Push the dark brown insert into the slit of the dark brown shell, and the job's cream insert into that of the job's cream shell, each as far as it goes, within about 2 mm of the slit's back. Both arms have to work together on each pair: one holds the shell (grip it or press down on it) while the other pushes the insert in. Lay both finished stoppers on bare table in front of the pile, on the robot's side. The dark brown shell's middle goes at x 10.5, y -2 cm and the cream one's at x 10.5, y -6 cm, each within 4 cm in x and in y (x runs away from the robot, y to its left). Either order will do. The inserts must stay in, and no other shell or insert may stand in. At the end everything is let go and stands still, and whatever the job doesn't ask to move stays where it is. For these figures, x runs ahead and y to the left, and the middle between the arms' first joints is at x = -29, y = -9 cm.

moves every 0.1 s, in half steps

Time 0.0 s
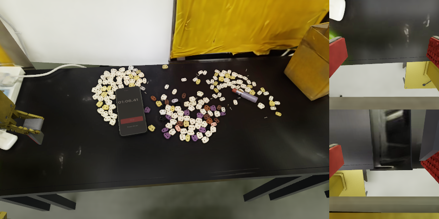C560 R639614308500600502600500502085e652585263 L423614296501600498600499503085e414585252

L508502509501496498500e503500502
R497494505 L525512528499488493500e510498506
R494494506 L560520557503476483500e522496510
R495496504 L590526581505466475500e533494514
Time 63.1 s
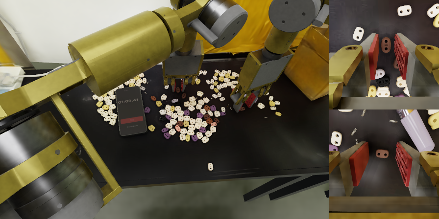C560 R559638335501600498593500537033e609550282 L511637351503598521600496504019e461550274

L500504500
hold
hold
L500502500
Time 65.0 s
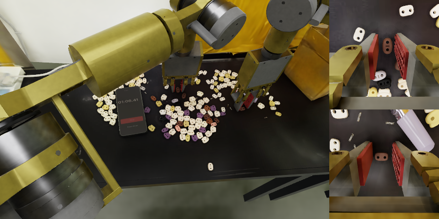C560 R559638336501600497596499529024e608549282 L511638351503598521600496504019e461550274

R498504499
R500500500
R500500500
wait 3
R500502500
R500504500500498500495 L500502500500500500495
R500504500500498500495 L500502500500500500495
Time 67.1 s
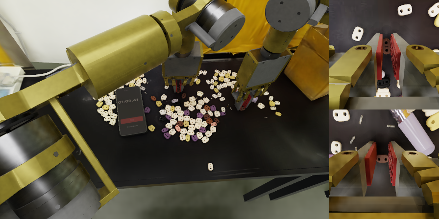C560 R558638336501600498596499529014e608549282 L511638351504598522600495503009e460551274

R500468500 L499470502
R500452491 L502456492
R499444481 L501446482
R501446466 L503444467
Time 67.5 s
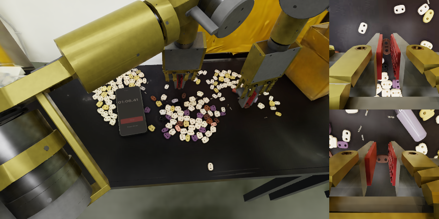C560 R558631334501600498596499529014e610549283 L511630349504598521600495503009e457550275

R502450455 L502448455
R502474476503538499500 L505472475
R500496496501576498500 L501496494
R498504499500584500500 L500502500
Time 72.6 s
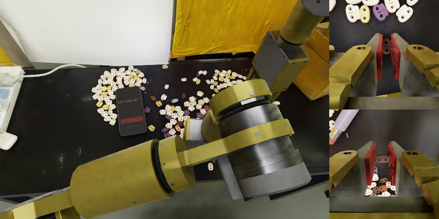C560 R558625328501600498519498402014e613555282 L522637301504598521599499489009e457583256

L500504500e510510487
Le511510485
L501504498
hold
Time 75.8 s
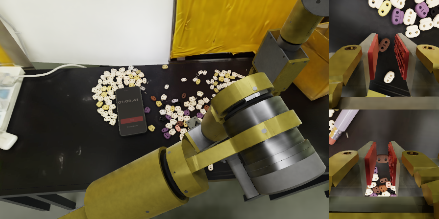C560 R558625328501600498519498402014e613555282 L522635301503598521581485557020e463586249

L499500502498416483500
L499500502498416483500
L503500499499416481500
L497502498491448483500
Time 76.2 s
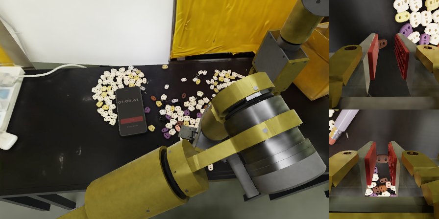C560 R558625328501600498519498402014e613555282 L522635301504598520530480593020e463586250

L489502499484480484500
L490500501487488486500e466496520
L491502500488490489500e458492525
L487502502488490489500
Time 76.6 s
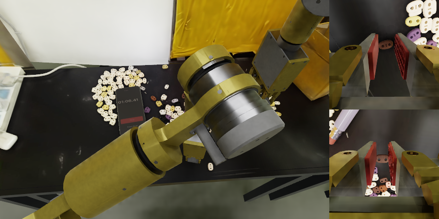C560 R558625328501600498519498402014e613555282 L520635300512599510519488597020e458586252

L490500501488488489500
L493500501491492492500e471494516
L493502501493494492500e463492521
L489502503493492492500
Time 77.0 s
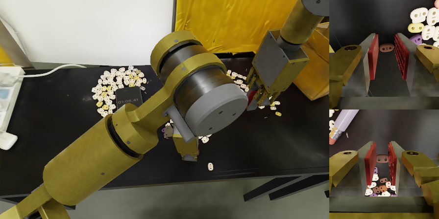C560 R558625328501600498519498402014e613555282 L519636300519598504512494599020e452586254

L493502501491492492500
L496500500492492493500
L496500500494494494500e471494511
L496502500494496494500e468492516
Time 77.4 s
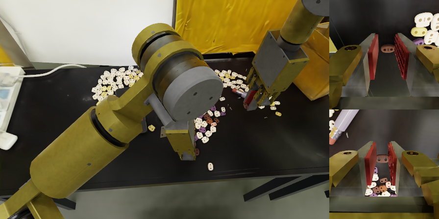C560 R558625328501600498519498402014e613555282 L518636300524597499507499600020e449586255

L494500503
L502502501
L504502500
L504500500
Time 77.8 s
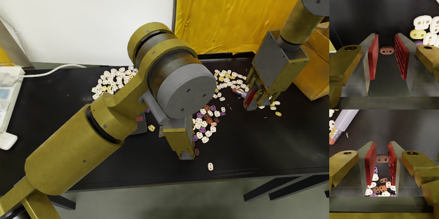C560 R558625328501600498519498402014e613555282 L518636300525597498507500600020e447585256

L504502500e491492508
L504502500e490492510
L503502499
L504502500
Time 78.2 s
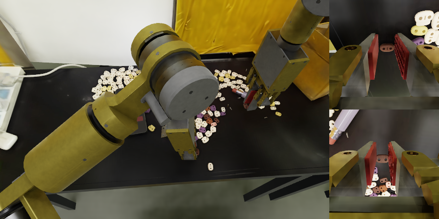C560 R558625328501600498519498402014e613555282 L519636300525597498507500600020e446584257

L504500500
hold
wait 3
R492506493e498506496
R475516475500506500500e490520490
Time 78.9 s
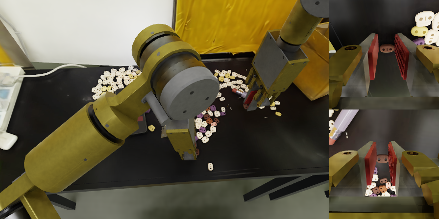C560 R557625327501600499518498402014e612556281 L519637300525597498507500600020e446584257

R455526449502514501500e482538479
R438532431502516504500e476550470
R428532416502516505500e471554463
R425526409501518507500e470552460
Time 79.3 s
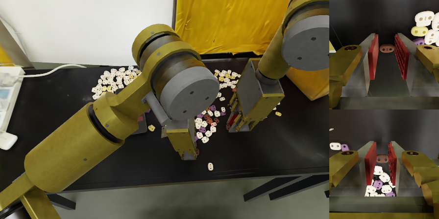C560 R544631312498600501504501400014e607566275 L519637300525597498507500600020e446584257

R431520415498518508500e472544461
R446512433499514506500e477534468
R466504455500508504500e487522479
R488502481e498508492
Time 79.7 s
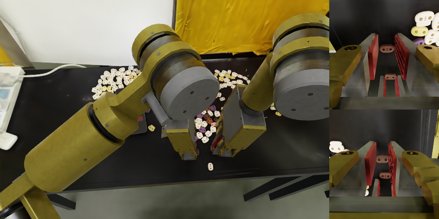C560 R534634300494600500495500400014e603572269 L519637300525597498507500600020e446584257

R498500496
hold
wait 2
R488508500e500494504
R469524498e495480513
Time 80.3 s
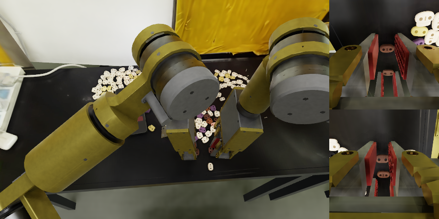C560 R532636300494600500495500400014e603571269 L519637300525597498507500600020e446584257

R471526498e495478513
R488510500e499490506
hold
hold
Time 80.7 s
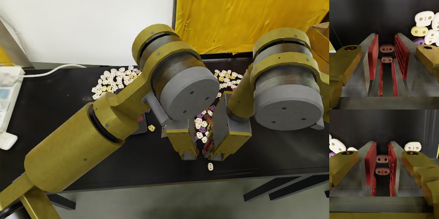C560 R530638299494600500495500400014e602569271 L519637300525597498507500600020e446584257

hold
hold
L500502500500500500480
L503504499500500500480
L503504499500500500489
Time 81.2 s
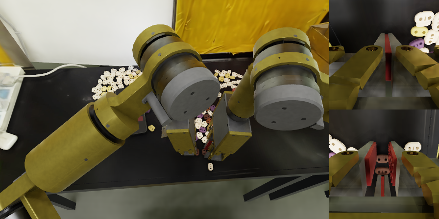C560 R530638299494600500495500400014e602569271 L519637300525597499507500600000e446584257

L503504499
L503504499
L503504499
L503504499
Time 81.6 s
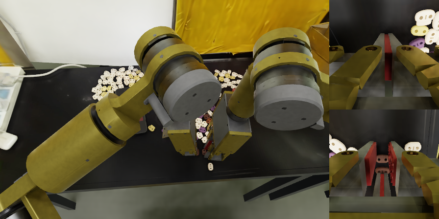C560 R530638299494600500495500400014e602569271 L520637300525597499506500600000e447585257

L503504499
hold
hold
L500502500
hold
L500502500
L500504500
hold
hold
L500500500
L500498500
L498496499
hold
L500500500
L500502500
hold
hold
hold
hold
hold
L500502500
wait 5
L500502500
hold
hold
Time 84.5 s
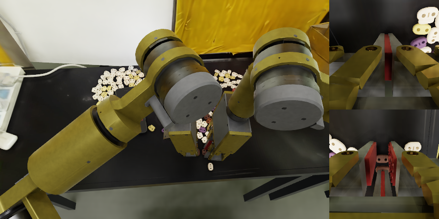C560 R530638299494600500495500400014e602569271 L520638300525597499506499600000e447585256

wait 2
R498500499
R496500500
R495500502
R495502502
R496502500
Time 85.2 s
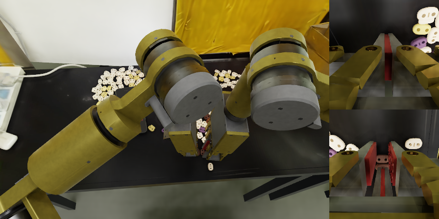C560 R529638300494600500495500400014e602567272 L520638300525597499506499600000e447585256

R496500500
hold
R497500501
R496500500
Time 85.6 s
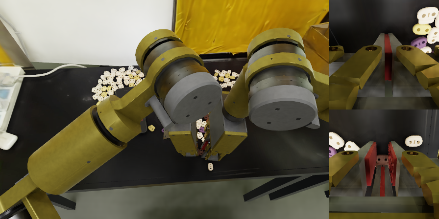C560 R528638300494600500495500400014e601566272 L520638300525597499506499600000e447585256

R497500501
R497500501
R496500500
R496500500
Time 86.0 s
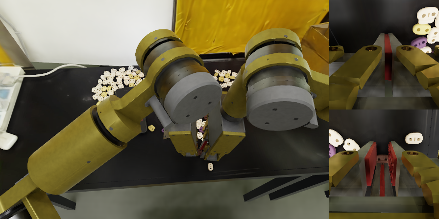C560 R527638300494600500495500400014e601565273 L520638300525597499506499600000e447585256

R497500501
R495500502
R495500502
hold
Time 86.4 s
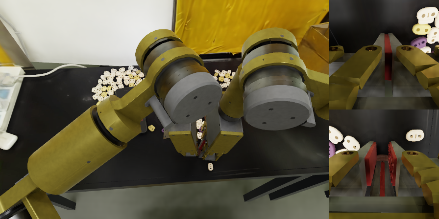C560 R526638300495600500495500400014e601563274 L520638300525597499506499600000e447585256

R497500501
R496500500
hold
hold
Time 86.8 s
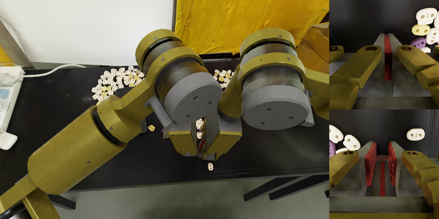C560 R526638300495600500495500400014e601562274 L520638300525597499506499600000e447585256

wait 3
R498500499500498500514
R498500499500498500507
hold
hold
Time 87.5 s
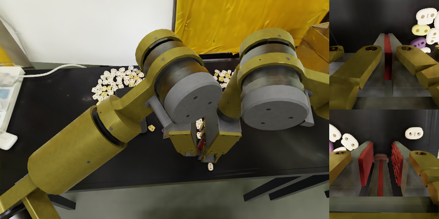C560 R526638299495600500495499400022e601562274 L520638300525597499506499600000e447585256

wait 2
R504500500
R507500499
R509500500e501524487
R509500500e500528484
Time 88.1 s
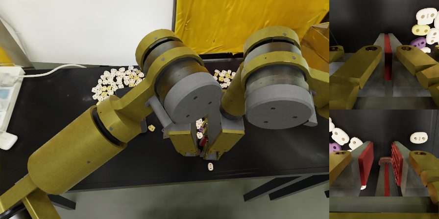C560 R527638301495600501495501400022e601563274 L520638300525597499506499600000e447585256

R506502497
R504500498
R500500500500502500478
R500500500500502500478
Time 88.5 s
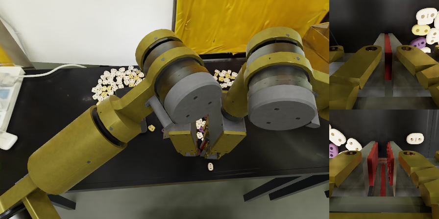C560 R527638300494600501496501400006e601565273 L520638300525597499506499600000e447585256

R500500500500500500489
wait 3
R497500501
R496500500
R496500500
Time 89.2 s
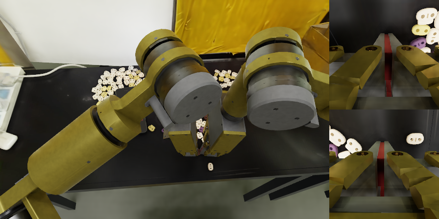C560 R527638300494600500495500400000e601565273 L520638300525597499506499600000e447585256

R496500502
hold
R497500501
R496500500
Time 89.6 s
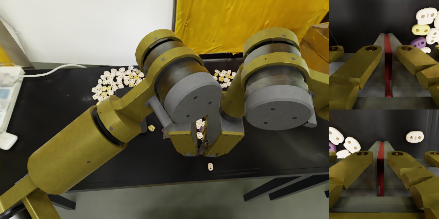C560 R527638300495600500495500400000e601563274 L520638300525597499506499600000e447585256

hold
R497500501
R493500501
R496500500
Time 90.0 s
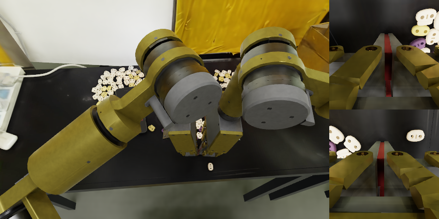C560 R526638300495600500495500400000e601562274 L520638300525597499506499600000e447585256

R497500501
R495500502
R496500500
R496498502
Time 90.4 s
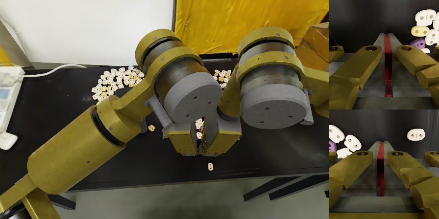C560 R526638300496600500495500400000e601560275 L520638300525597499506499600000e447585257

R495498502
R496500500
R496500500
R496500500
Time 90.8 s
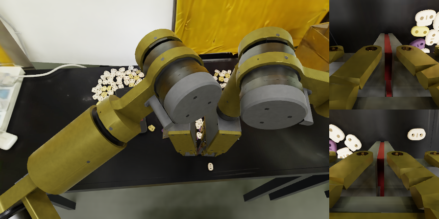C560 R526638300496600500495500400000e601560275 L520638300525597499506499600000e447585257

hold
R500500500
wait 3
R503496499
R507494499
R509488500e501524489 L500494500
R509482500e498524487 L500486500
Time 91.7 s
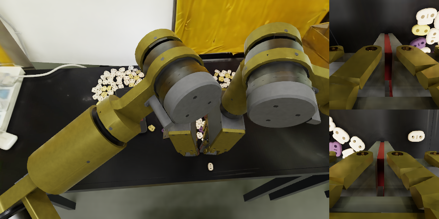C560 R527636300495600501495501400000e601562275 L520638300525597499506500600000e447585257

R502474497499500502524 L497474501500500500522
R504466500499500502524 L496468500500500500522
R506462501499500502521 L489456503500500500520
R506462501502500501505 L482450504500500500505
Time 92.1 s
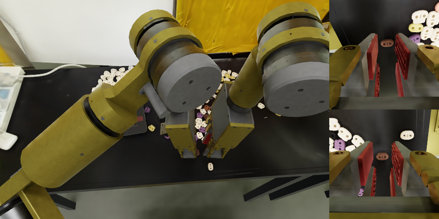C560 R528629299494600500496500400023e602561275 L518631300524597498507500600021e447583259

R503478502e497500498 L491470504
R502496501e494504494 L499494502
hold
hold
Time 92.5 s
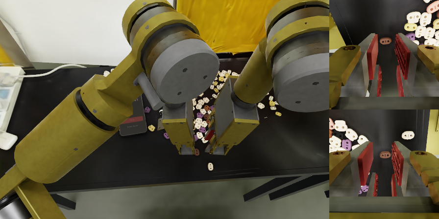C560 R528627300494600502495501400023e602561275 L517628300524597499507500600021e447581260

hold
hold
hold
hold
